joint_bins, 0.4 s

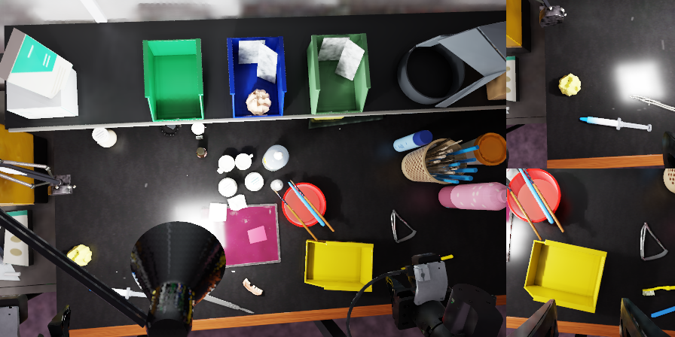R joints -7 75 92 -81 -6 -11, 275 -327 281, 43 6 -90, 10 -100 -2, 43. L joints 13 76 99 -85 6 10, 269 351 310, 48 -1 -88, 1 -100 1, 98. Camera 450 -3 1018, 8 -6 -99, -6 -100 6

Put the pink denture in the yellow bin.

191 118 78 154 137 143 110 128 128 128 128 128 128 255
